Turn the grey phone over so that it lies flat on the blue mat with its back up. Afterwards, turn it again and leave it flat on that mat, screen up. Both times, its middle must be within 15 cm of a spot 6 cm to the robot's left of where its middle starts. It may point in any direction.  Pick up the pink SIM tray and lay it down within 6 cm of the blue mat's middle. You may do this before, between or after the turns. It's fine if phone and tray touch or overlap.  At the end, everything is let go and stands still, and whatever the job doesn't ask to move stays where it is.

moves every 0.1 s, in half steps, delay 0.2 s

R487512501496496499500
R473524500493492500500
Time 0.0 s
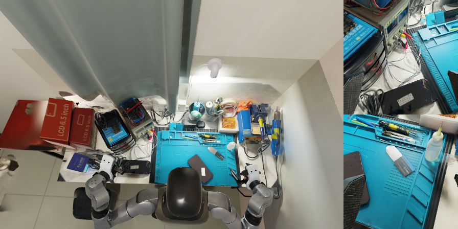C565 R583730289473559576595505530083e578723223 L443710296534558574592496461082e433707232

R446550500485486497500
R430568501481482496500
R418580500478478493500
R417584498476476492500
R414582499476476492500e509502514
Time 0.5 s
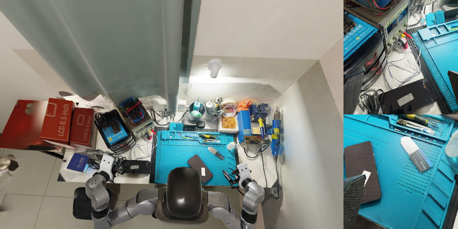C565 R571741289465566566592508539083e577724223 L443710296534558574592496461082e433707232

R412582498475476494500e515504526
R415572497478476496500
R422566495481478499500
R439554492484482498500
R452546494487486498500
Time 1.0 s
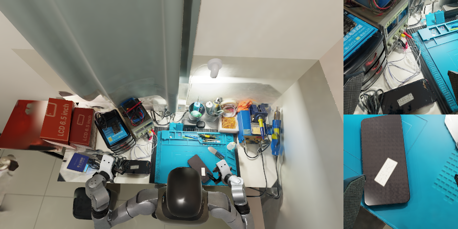C565 R554757289459577548585512552083e578726228 L443710296534558574592496461082e433707232

R472532497491490496500
R480522497492492497500
R488510499
R496504502e508492506
R499500502e509490502
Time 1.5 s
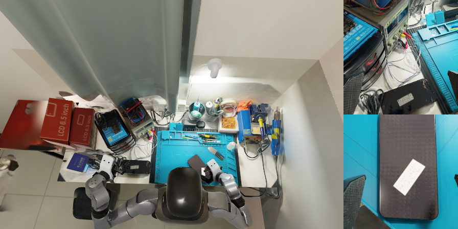C565 R547763288456581539581517557083e578729233 L443710296534558574592496461082e433707232

R494496501
R496496502
hold
hold
R500506500
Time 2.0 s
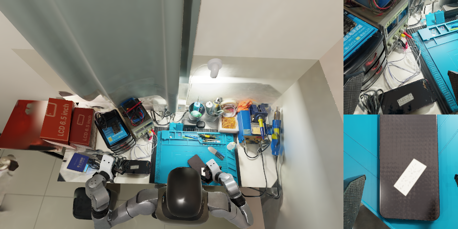C565 R547764288456581538581516557083e579728233 L443710296534558574592496461082e433707232

R498516499
R498524499
R502526501
R502524501
R500524500
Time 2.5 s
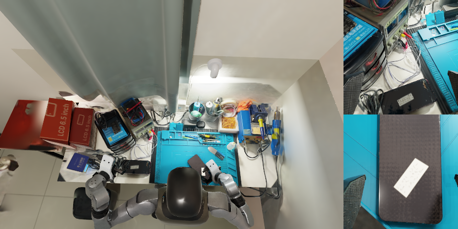C565 R546767288456581539580516557083e580727232 L443710296534558574592496461082e433707232

R500526500e506490495
R500526500e508490496
R498520496
R494512495
R494506495
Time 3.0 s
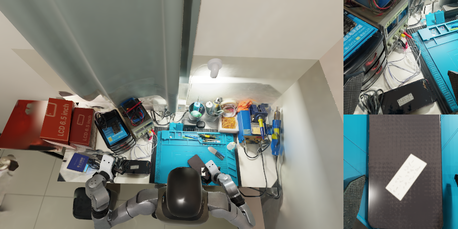C565 R547772288457581539580515557083e580726232 L443710296534558574592496461082e433707232

R492504494
R492504494504500495500
R490504493507500490500
R494508495512500484500
R497508500517500480500
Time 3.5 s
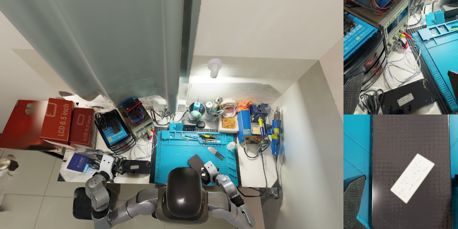C565 R546773287458582540581513558083e580726231 L443710296534558574592496461082e433707232

R497506500513500485500
R497502500508500493500
hold
R496498499
R496498499
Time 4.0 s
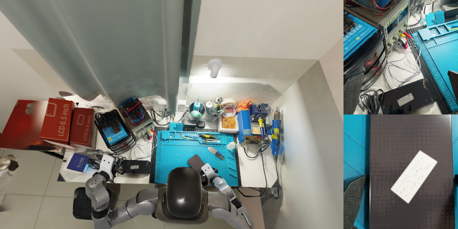C565 R546774287466582546582501558083e578727228 L443710296534558574592496461082e433707232

R496500499
hold
hold
hold
hold
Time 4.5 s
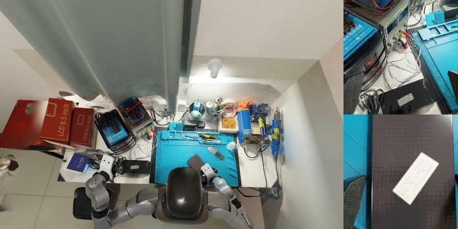C565 R545774287466582547581501558083e578727228 L443710296534558574592496461082e433707232

R500500500500500500460
R500500500500500500460
R498500499499500502460
R498500499499500502460
R498500499499500502460
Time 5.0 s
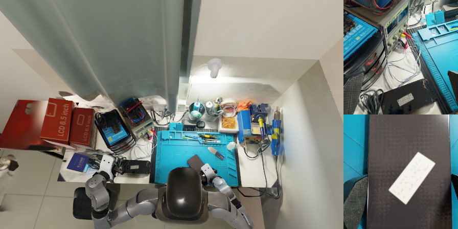C565 R545774287467582547582500558075e578727228 L443710296534558574592496461082e433707232

R497476500498500503490
R496454502498500506490
R481442506499500522490 L509504502499502494500
R469442515500502537490 L519508504498504486500
R460450518499504549490 L543518509494506471500e500514510
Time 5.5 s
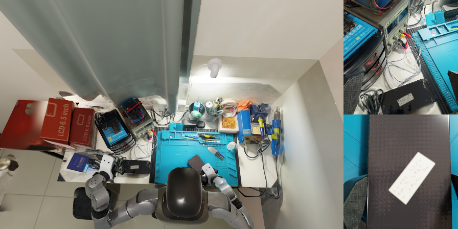C565 R545769287464582545582505557075e578727229 L444710296534558574592495461082e433708233

R456454520500506554490 L561528512491510458500e500528520
R456458520497506558490e493508502 L579534511489514447500
R456454522499506559490e494508505 L585534513487516443500
R455452521499504562490 L587540510485518442500
R453450523501506563490 L589538511485520442500e515526486
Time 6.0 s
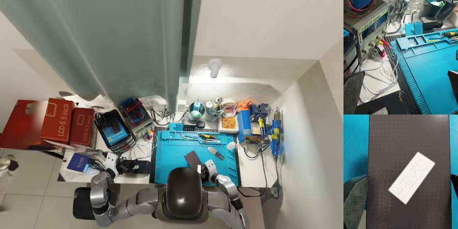C565 R537762290441566546578534552075e575730229 L453714299551548571586472458082e434713236

R455450521499504562490 L589534513488518442500e517522480
R455450521499504562490 L589528518491516444500
R456448520499504562490 L590524516494516441500
R454448518499506562490 L588526515493516442500
R453448517499504562490 L589530513491518444500
